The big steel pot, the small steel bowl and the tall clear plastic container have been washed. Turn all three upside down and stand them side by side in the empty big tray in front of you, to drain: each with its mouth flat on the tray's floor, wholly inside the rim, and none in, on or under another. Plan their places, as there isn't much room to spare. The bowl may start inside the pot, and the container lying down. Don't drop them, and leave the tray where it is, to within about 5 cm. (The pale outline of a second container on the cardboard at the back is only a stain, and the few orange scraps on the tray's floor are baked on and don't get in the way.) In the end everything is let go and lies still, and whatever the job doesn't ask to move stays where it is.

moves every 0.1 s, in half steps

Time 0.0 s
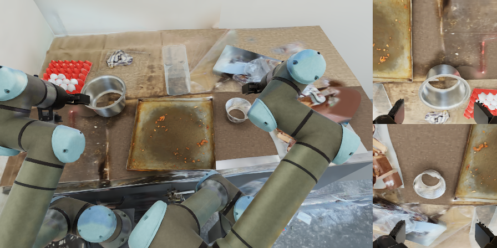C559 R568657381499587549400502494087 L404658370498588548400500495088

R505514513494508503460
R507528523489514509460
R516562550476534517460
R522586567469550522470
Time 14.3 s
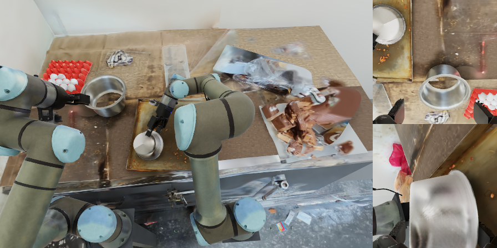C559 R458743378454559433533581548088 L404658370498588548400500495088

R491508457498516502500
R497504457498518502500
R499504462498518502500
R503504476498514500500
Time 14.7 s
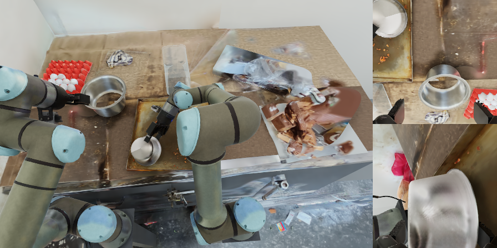C559 R457744370447557438537582543088 L404658370498588548400500495088

R507504489500510500500
R509508505
R509510507498504504500
R511514511
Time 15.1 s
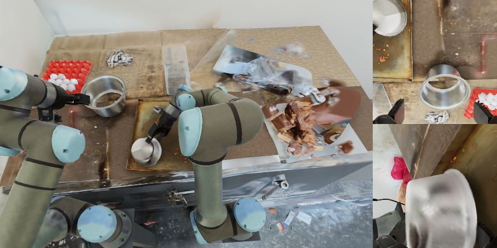C559 R459745371444556439538583542088 L404658370498588548400500495088

R511516511496502503500
R512506514500500500500
R514498514502500496500
R520480521507500493500
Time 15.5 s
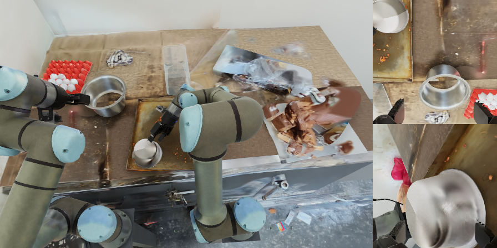C559 R461746373444557439539582542088 L404658370498588548400500495088

R523470527509500493500
R521468525507500495500
R518474518505500495500
R509486509
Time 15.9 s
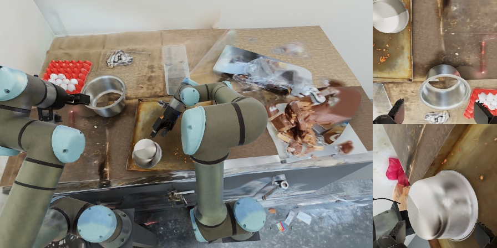C559 R465741377446561442542579545088 L404658370498588548400500495088

R503492504
hold
hold
R509498511506500501460 L506508515497494496460
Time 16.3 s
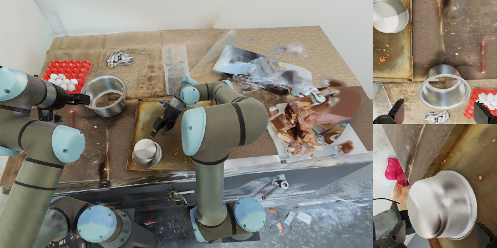C559 R465741378447562442542579545087 L404658370498588548400500495087

R519498522510500501460 L513516528495488493460
R544496554522498501460 L529536564488474482460
R562496572528496499461 L538550589485464476461
R577492594536494500477 L548566617480454469477
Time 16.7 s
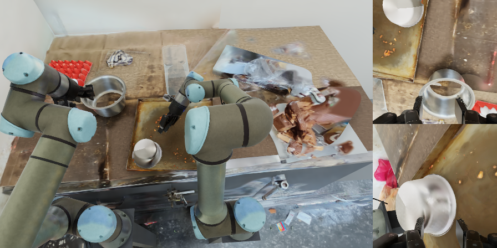C559 R473740387447569450541572556037 L409665382501591541403510478037

R583490599538492501486 L550570621479450471485
R584488605540490499500 L553572625479448471500
R584490605538490499500 L553572625479448471500
R582490607536490498500 L551572627481448472500
